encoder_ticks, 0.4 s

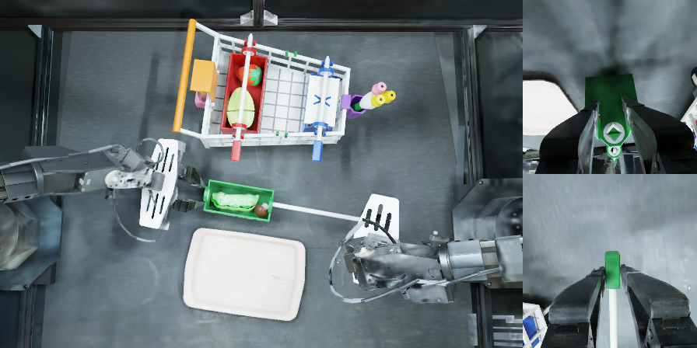R joints 8 4 32 -15 75 -152, 17 -210 75, 29 -31 -91, -92 16 -35, 13. L joints 20 1 45 -35 22 -120, 73 109 51, -8 -46 -88, 98 -18 0, 22. Camera 0 1 862, 14 -1 -99, 0 -100 1
2134,2096,2408,1883,2899,320,13,2277,2058,2564,1647,2302,682,22

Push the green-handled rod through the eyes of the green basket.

2120,2135,2352,1879,2913,304,0,2277,2059,2564,1647,2302,682,22
